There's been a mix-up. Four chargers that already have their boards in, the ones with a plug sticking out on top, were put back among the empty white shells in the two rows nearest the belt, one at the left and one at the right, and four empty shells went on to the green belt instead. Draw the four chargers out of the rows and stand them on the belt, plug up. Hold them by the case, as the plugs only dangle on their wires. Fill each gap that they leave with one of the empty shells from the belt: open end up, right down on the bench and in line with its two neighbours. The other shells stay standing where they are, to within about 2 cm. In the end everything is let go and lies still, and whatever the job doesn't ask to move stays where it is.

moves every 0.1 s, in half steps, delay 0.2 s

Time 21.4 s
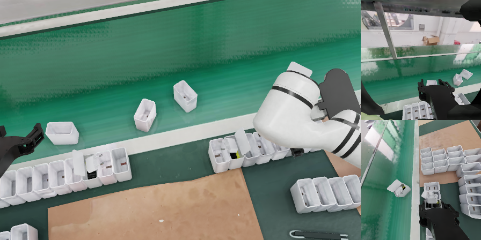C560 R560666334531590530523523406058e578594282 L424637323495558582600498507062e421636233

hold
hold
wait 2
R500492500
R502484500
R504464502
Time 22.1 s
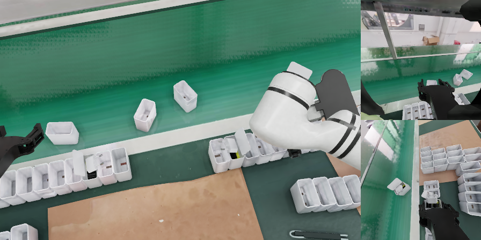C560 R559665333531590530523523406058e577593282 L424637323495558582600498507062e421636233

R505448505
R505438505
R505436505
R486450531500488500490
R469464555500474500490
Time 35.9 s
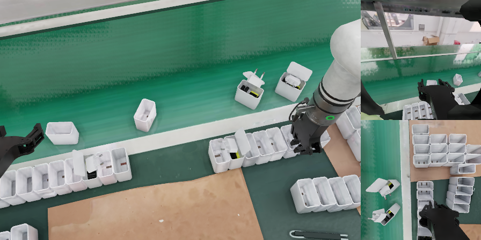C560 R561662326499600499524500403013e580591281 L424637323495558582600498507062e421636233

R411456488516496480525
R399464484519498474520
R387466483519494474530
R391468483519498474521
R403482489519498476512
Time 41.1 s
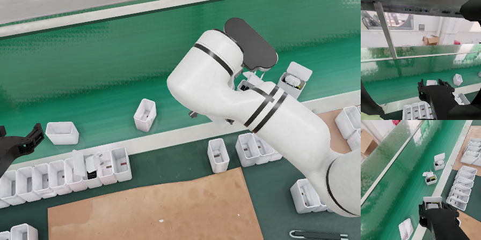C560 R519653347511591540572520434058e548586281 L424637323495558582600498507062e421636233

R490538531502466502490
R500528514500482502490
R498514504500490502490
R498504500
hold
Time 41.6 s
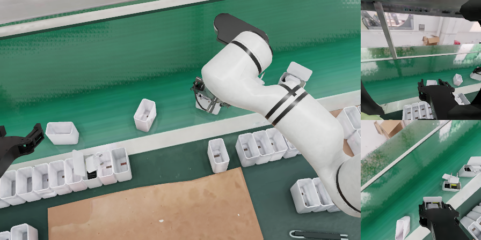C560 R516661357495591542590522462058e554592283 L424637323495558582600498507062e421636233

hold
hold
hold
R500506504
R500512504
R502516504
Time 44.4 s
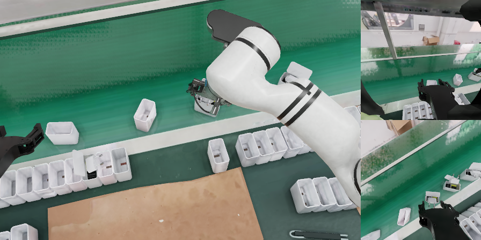C560 R514655354493590542595519475061e557589283 L424637323495558582600498507062e421636233

R440490483508436487500
R435496484508434487500
R437498487510434487500
R435500486511436489500
R437502487513438489500
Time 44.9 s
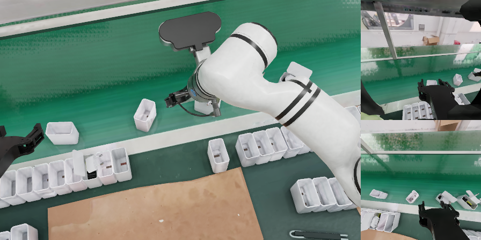C560 R500651349480590539591503540061e556587283 L424637323495558582600498507062e421636233

R437504489515438490500
R439506489515438490500
R449510492513448491500
R456512495513458495500
R474512499508472497500e494522501
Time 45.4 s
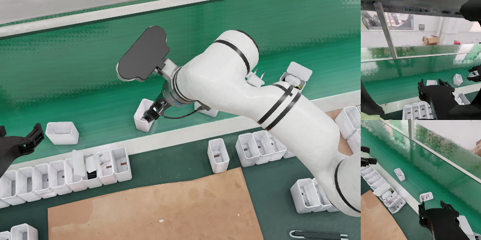C560 R484651347468588536552484584061e551590282 L424637323495558582600498507062e421636233

R488514501504484498500
R500514500500494498500
R500504498
hold
hold
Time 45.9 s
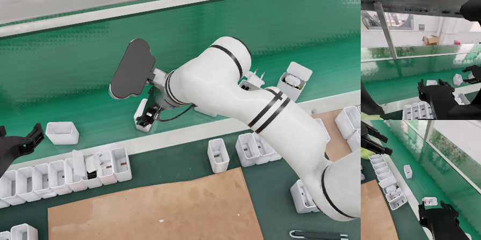C560 R480654347464586535535478591061e549593282 L424637323495558582600498507062e421636233

hold
R494508501
R491516505
R489522507
R489522509
R493520507
R496518504
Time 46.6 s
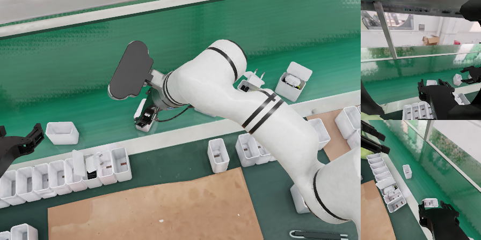C560 R478656348463586535535478591061e547594282 L424637323495558582600498507062e421636233

R499518506
R503518508
R503518506
R500516502
R500518500
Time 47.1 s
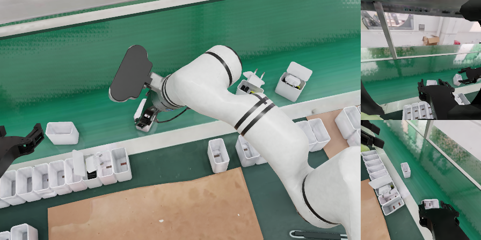C560 R478661350463586535535478591061e544596281 L424637323495558582600498507062e421636233

R502516500
R502516500
R502516500
R502512498500500500460
R502506500500500500460
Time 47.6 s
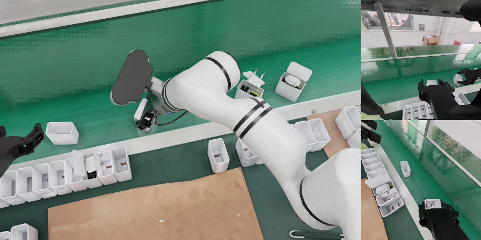C560 R477664350463586535535478591061e544598281 L424637323495558582600498507062e421636233

R502504500500500498460
R504504500500502498460
R504504498500500500460
R504504498
R504504500
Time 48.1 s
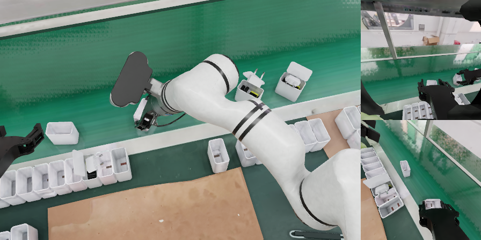C560 R477665350463586535535478591058e544598281 L424637323495558582600498507062e421636233

R504502500
R502502498
hold
hold
hold
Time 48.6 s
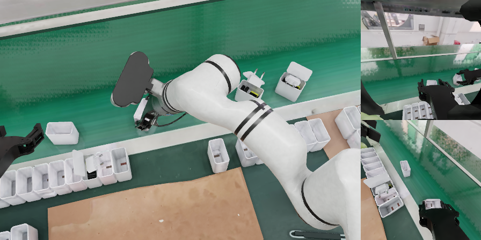C560 R477665350463586535535478591058e545598281 L424637323495558582600498507062e421636233

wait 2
R502492498
R502482500
R500458500500498500490
R496434502502494502490
R517420494504486502490
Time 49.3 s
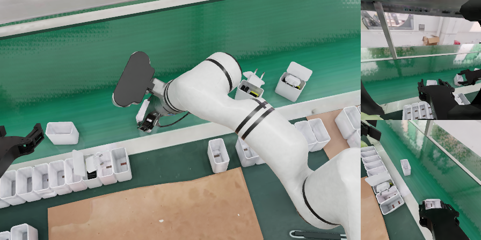C560 R479664349464587534534479592058e546597282 L424637323495558582600498507062e421636233

R542418483504480502490
R578444473504474504490
R599470463502470504490
R616490459502470500490
R612488459502472502490
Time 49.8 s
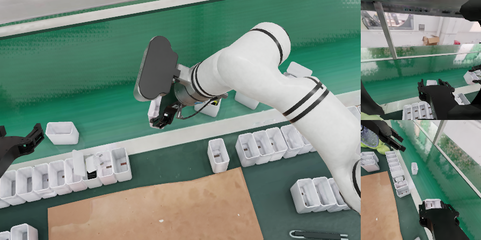C560 R489650342457586526516478596058e561593283 L424637323495558582600498507062e421636233

R610490457502470502490
R610492458502472502490
R593494465502476502490
R578496471502480502490e549512478
R546498483502486502490e528514485
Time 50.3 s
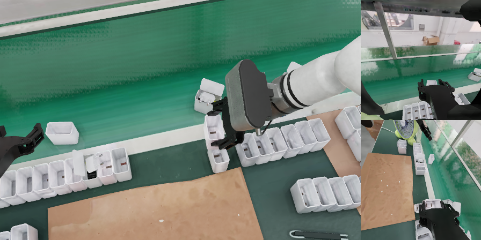C560 R517649329451586513487478597058e587596279 L424637323495558582600498507062e421636233

R525506493500492500490
R506500501
R498494504
R495492505
R493490505
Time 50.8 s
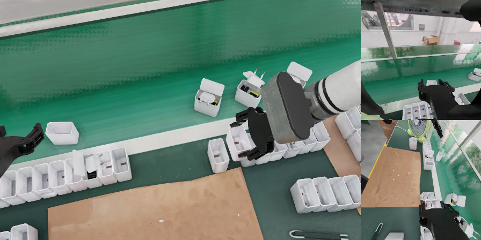C560 R528651325451587507477479595058e593598276 L424637323495558582600498507062e421636233

R493490505
R493490507
R495492505
R495496505
R498498504
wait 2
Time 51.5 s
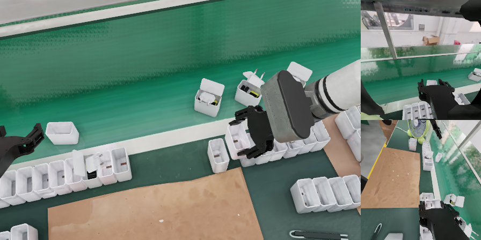C560 R527650325450586508478478595058e593598276 L424637323495558582600498507062e421636233

hold
R500504500
R500506498
R500516498
R500524498
R502536498
R502542498496500498490
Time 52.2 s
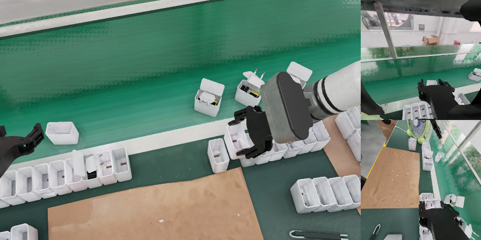C560 R527651326450586509478477595058e593598275 L424637323495558582600498507062e421636233

R500536498
R500528500496500500490
R500524500
R502522498496502500490
R502520498
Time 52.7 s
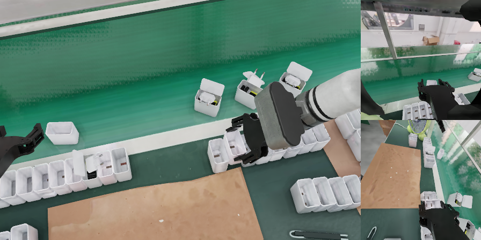C560 R527659326450586507477479595058e593602276 L424637323495558582600498507062e421636233

R502520500496500498490
R502512498
R498510498
R500514496
R502514498
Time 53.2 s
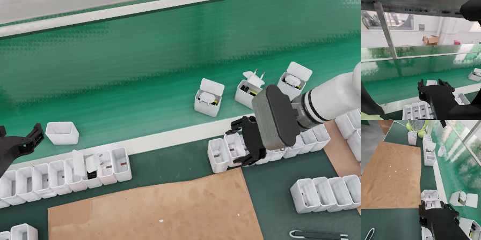C560 R527663326451587506478481596058e592604276 L424637323495558582600498507062e421636233

R502508498500500500514
R500504498
hold
hold
hold
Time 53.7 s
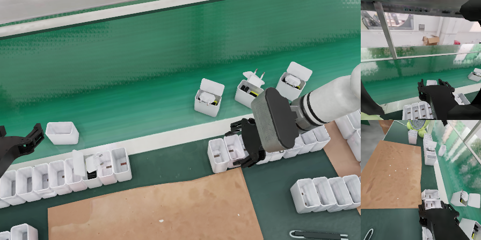C560 R527664326451587506478481596061e592605276 L424637323495558582600498507062e421636233

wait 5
R504494500
R506488501
R516474504
R521460507
R500452500
R475450491
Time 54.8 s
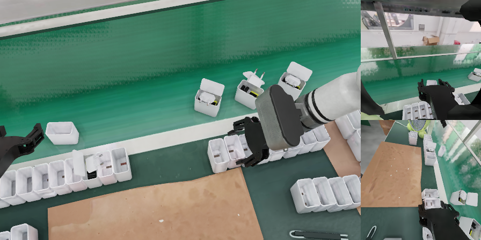C560 R529662326451587505478482596061e592603276 L424637323495558582600498507062e421636233

R430462482502498498500
R398474480502498496500
R378482476504496496500
R376482475506496497500
R376484475504496496500
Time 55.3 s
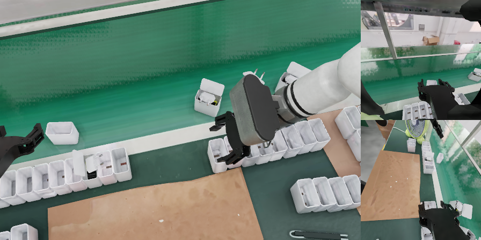C560 R514653323452588506480482596061e585598279 L424637323495558582600498507062e421636233

R374484475504496496500
R374484475504498496500
R374482473504498496500
R374484473505498495500e378482492
R376486473505498495500e372480479
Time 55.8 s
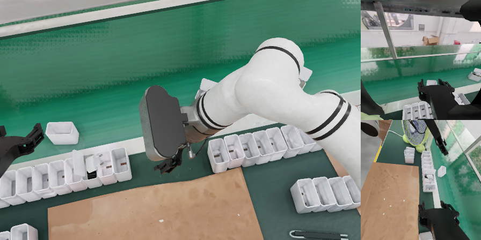C560 R483649317455589509479480596061e563594283 L424637323495558582600498507062e421636233

R396506476
R413518484
R450524494502500496500
R474522495
R492514501
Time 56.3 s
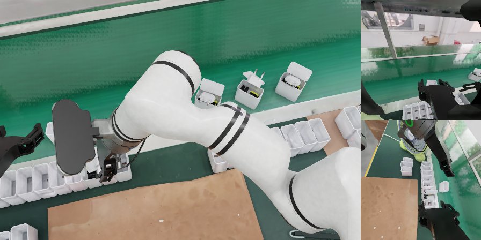C560 R457649313458590511478478595061e538591279 L424637323495558582600498507062e421636233

R500506502
hold
hold
R496512504
R489526505
R485534504
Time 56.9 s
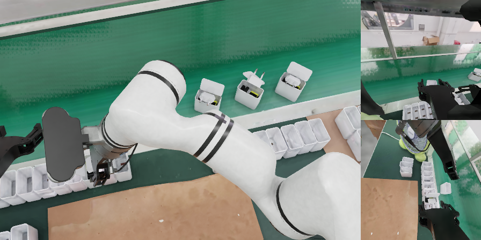C560 R455652313458590512478478595061e534592277 L424637323495558582600498507062e421636233

R486532502
R490526503
R494520503
R495516505
R495514507
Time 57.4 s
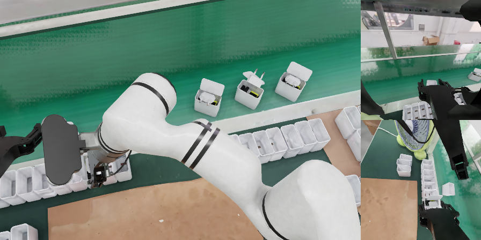C560 R452659314458590512478478595061e531594276 L424637323495558582600498507062e421636233

R496518504
R494518499
R496518500
R500510500
R500510500
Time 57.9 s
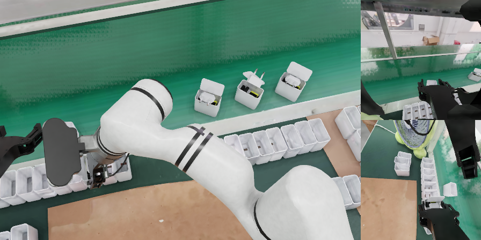C560 R451663315458590512478477595061e529596274 L424637323495558582600498507062e421636233

R498512500
R500508500500500500460
R502504502500500500460
R504502502500500500460
R504502502500500498460
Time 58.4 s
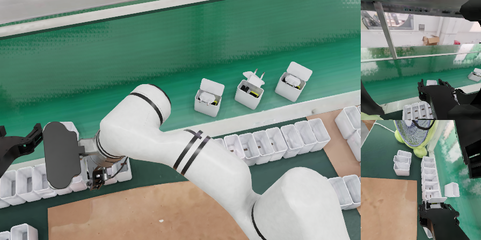C560 R450665315458590512478477595058e529597274 L424637323495558582600498507062e421636233

R504502500500500498460
R506500501
R512500501
R512500501
R506500503
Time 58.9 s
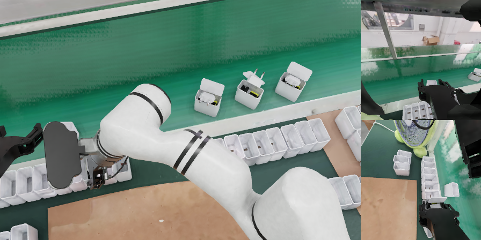C560 R450665315458590512478477595058e529597274 L424637323495558582600498507062e421636233

R504500502
hold
R502492500
R502484500
R498462502
R494446501
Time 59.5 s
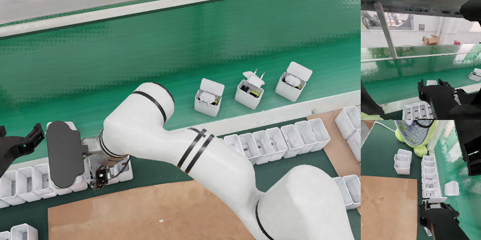C560 R452665315459591512477478595058e530596275 L424637323495558582600498507062e421636233

R492436501
R492432499502500504490
R518442522502510504490e519474508
R547454546502520502490
R576482569500534498490
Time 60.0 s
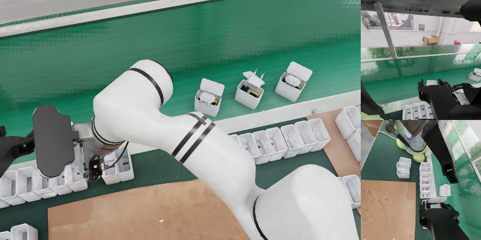C560 R452652315458590512479477595058e528590274 L424637323495558582600498507062e421636233

R589500581498542498490
R595510584500546500490
R595510584502546500490
R593514583502546500490
R591514583500548500490
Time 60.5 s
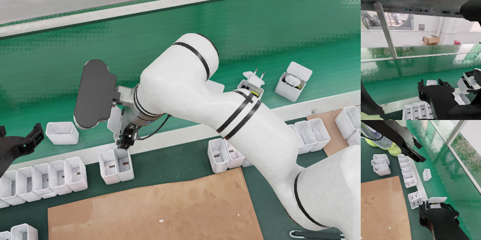C560 R472650333466591525513478597058e540589279 L424637323495558582600498507062e421636233

R567532566500542500490
R548548552502538500490
R521548525500524500490
R505534511500514500490
R494516503
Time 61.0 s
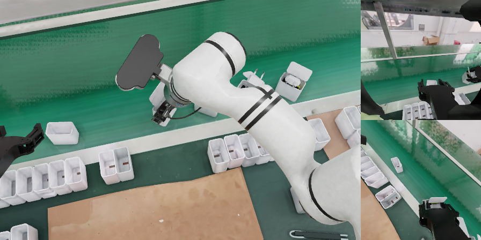C560 R489657349477590536547478586058e545592281 L424637323495558582600498507062e421636233

R498504502
hold
hold
R500504504
R497510506
R498514504
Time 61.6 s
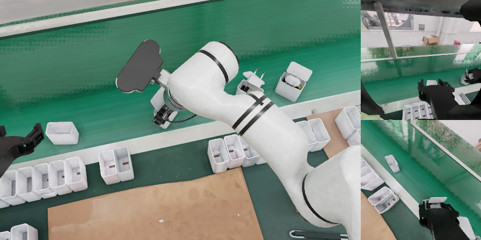C560 R490662350479590537552478583058e544594281 L424637323495558582600498507062e421636233

R498510502
R498510502
R500512504
R500508502500502500514
hold
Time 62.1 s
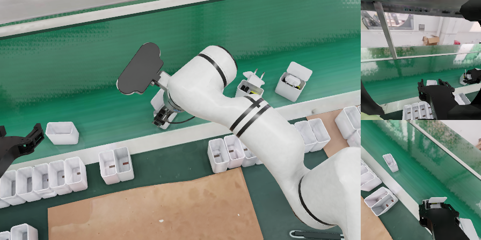C560 R490664351479590537552478583058e543596281 L424637323495558582600498507062e421636233

hold
hold
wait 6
R500494498 L504506504498500502500
R502488496 L509512509494500501500
R511472493 L520522518483500506500
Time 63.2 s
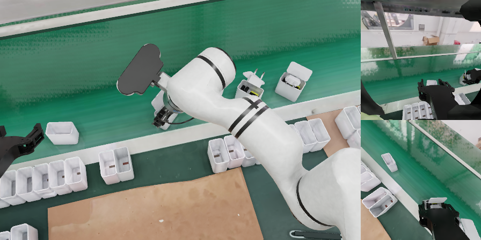C560 R490665351480590538553478582061e542596281 L424637323495558582600498507062e421636233

R517460492 L523530525473498511500
R524444483502500500500 L532536534460498515500
R530432471506500503500 L536542538449498520500
R567444464510500503500 L534540538449500520500
R599460459514500502500 L526538537452500518500e577368561
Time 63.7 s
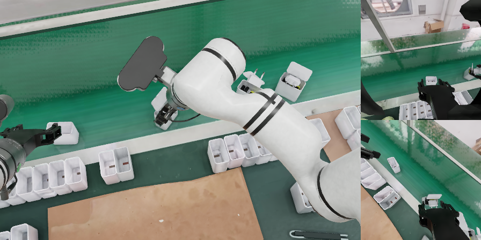C560 R492655347479590539553477582061e551593282 L429646329488576564599509508062e427624244

R623476460514500502500 L515526526466498512500e564390538
R623478460516500502500 L504512515479498508500
R626484458516502502500 L499502508492498503500
R624484458516502502500 L502496502
R609488464512502501500e608510438
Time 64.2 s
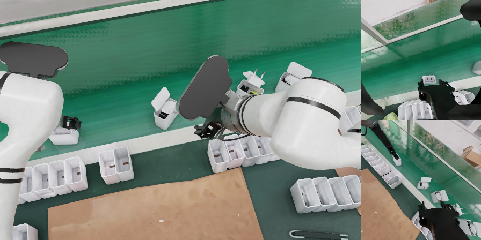C560 R515646336475583549553469579061e583593279 L434655335478590537597522503062e442600256

R590492468510502501500e586510438
R563498477506502499500
R542500487504502498500
R519498494
R508500497
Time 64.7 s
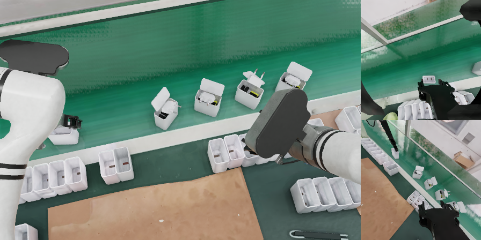C560 R535643328474578556554463576061e606594266 L434655335478590537597522503062e443598256

hold
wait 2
L498508504
L495518507498502500500
L493524507
L497522508
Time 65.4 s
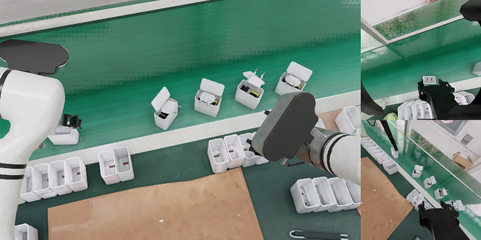C560 R537643328474578557554463575061e608594264 L433655336478590537597522503062e443598256

L499520506
L500520504
L494520501
L490520499
L494520499
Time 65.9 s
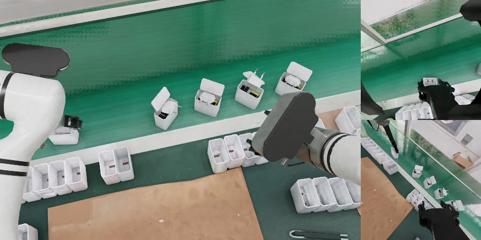C560 R537643328474577557554463575061e608594264 L432660338478590537597522503062e443599256

L498520500
L498520498
L500514500
L500514500
L500514500
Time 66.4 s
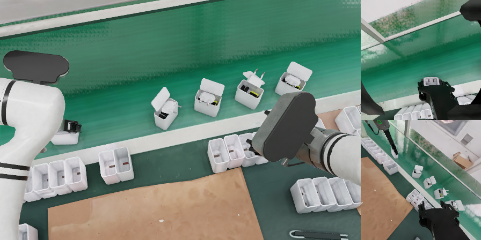C560 R537643328474577557554463575061e608594264 L431664337478591536597522503062e442602256

L500512500500500502460
L502506500500500500460
L502504498500500500460
L502504498500500500460
L502504498500500500460
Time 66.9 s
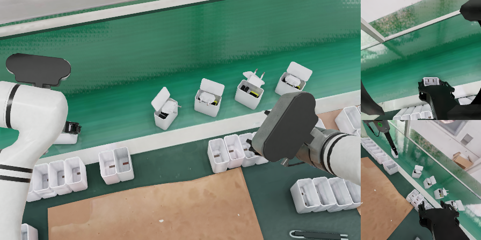C560 R537643328474577557554463575061e608594264 L431665338478590537597523503058e442603256

L500504498
L500504498
L500504498
hold
hold
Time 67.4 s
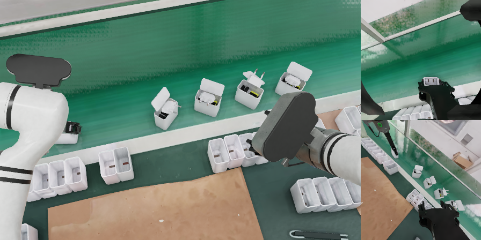C560 R537643328474577557554463575061e608594264 L431665338478590537597523503058e442603256

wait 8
L500494498
L500484498
L502464498498512500490
L504446504502524500490
L506434499504538498490
L509436489502550498490
L519446472502558500490
L531454461504566500490
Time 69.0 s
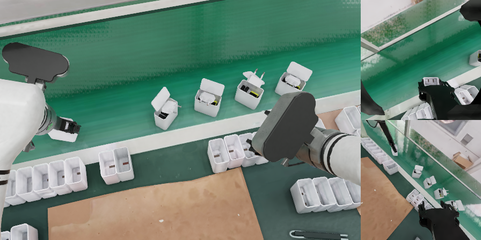C560 R537643328474577557554463575061e608594264 L434656336487591540595522479058e437602255

L538472452502570498490
L536484450502568498490
L538492450502568500490
L538494450502568500490
L533496458502558498490
